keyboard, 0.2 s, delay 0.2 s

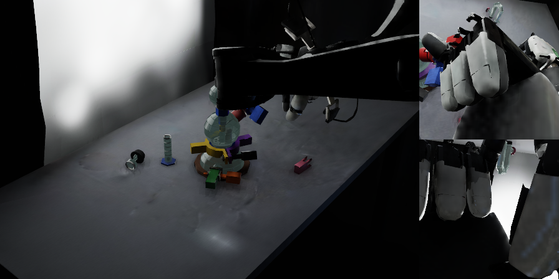R 218 698 1332, -73 68 -6, 11 4 -99, 28, tips 43 101 69, 46 46 74, 27 74 5, 40 74 -9, 51 73 -27. L 104 489 1108, -81 58 -6, 21 40 89, 30, tips 36 -101 69, 35 -45 71, 12 -75 5, 24 -76 -10, 38 -77 -26. Camera 737, 0 51 86, 100 0 0

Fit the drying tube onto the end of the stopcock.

R> d1 f2 w6 e1 z6 L> z5
